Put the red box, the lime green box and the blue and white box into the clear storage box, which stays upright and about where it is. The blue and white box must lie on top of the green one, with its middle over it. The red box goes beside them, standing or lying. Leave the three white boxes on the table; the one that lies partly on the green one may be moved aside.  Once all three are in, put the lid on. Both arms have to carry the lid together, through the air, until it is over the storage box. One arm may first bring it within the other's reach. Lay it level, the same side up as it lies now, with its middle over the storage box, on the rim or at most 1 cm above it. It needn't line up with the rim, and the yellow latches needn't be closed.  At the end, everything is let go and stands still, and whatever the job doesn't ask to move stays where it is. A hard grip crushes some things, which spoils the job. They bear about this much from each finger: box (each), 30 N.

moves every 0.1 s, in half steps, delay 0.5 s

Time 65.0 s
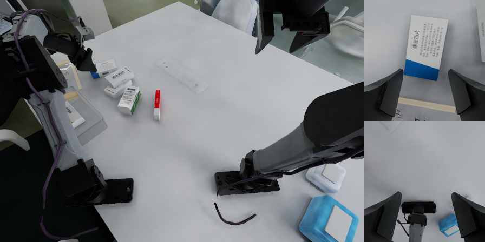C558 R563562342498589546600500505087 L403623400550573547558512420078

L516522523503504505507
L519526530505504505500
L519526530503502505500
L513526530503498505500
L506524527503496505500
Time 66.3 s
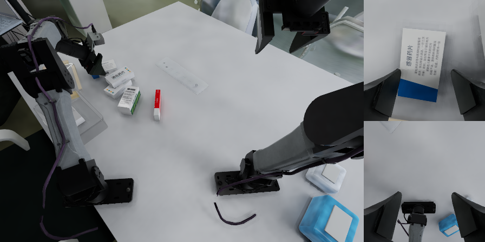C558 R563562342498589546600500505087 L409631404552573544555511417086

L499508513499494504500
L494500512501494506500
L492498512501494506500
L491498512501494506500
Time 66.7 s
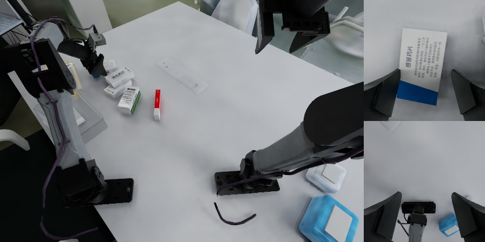C558 R563562342498589546600500505087 L410632405552573545555512417086

L492494510503496503500
L494494510
L494494508
L495494505
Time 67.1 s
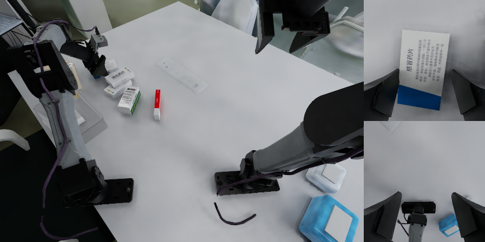C558 R563562342498589546600500505087 L411634406552573544555511417086

L497494505
L497494505
L498496502
hold
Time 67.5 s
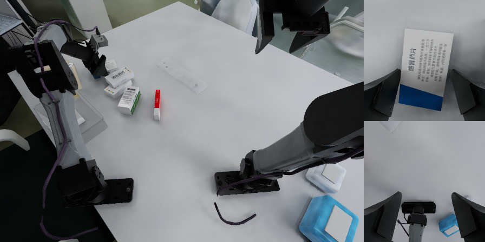C558 R563562342498589546600500505087 L410634406551574545556512418086

L502504498
L502504498
L502504498
hold
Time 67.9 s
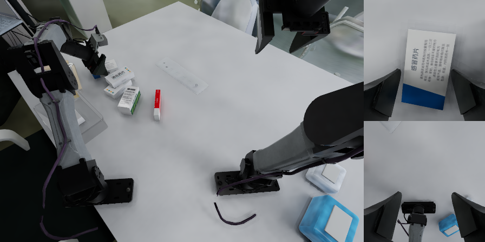C558 R563562342498589546600500505087 L410633407550573546556513418086

L502504498
L502502498
L502504498
hold
L502502498498500500493
L500502498498500500493
L500502498498500500486
L500502498498500500486
L500498498500500500486
L500498498500500500487
L500498498500500500490
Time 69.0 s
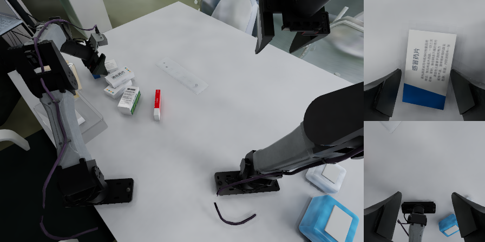C558 R563562342498589546600500505087 L409633407550573546556513419082

L500498498500500500493
L500498498500500500493
hold
hold
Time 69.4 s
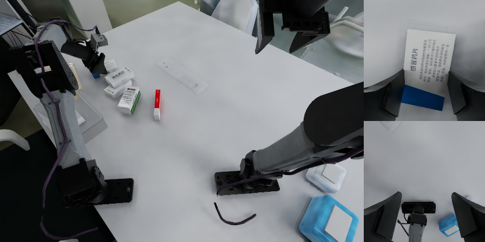C558 R563562342498589546600500505087 L409634407550573546556513418068

L499474496502498500490
L499448494504496501490
L498408490507494503490
L497364488511490504490
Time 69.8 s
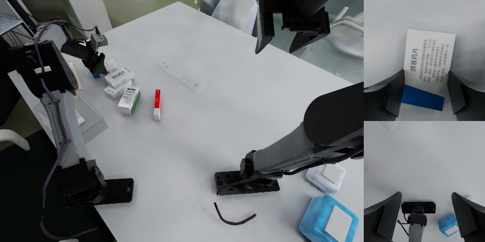C558 R563562342498589546600500505087 L409634407550573546556513418068

L490338474511474504490
L490356476511476504490
L485360469509466502490
L473376473511458504490
L469394456507448503490
